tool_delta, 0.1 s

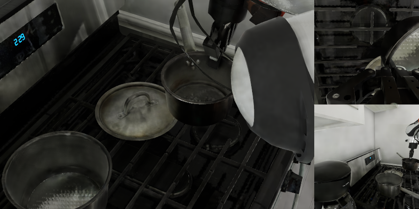R 118 608 776, -11 99 -2, -48 -7 -87, 4. Camera 801, 0 68 73, 100 0 0

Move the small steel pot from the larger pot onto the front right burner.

R513456523496499498496
